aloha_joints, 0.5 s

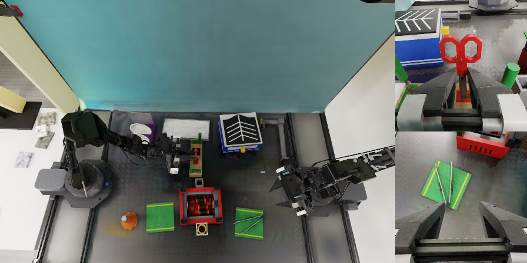R joints 18 -52 53 2 53 -3, -67 -255 213, -20 54 -82, 94 34 -1, 41. L joints 25 20 51 27 -65 -8, 113 31 102, 1 -99 -15, -100 -1 0, 11. Camera -232 8 1034, 44 1 -90, 4 -100 1
[0.438, 0.352, 0.893, 0.479, -1.128, -0.145, 0.19, 0.310, -0.899, 0.931, 0.042, 0.920, -0.048, 0.68]

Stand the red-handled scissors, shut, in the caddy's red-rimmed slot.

[0.434, 0.410, 0.888, 0.472, -1.179, -0.113, 0.00, 0.310, -0.899, 0.931, 0.042, 0.920, -0.048, 0.69]
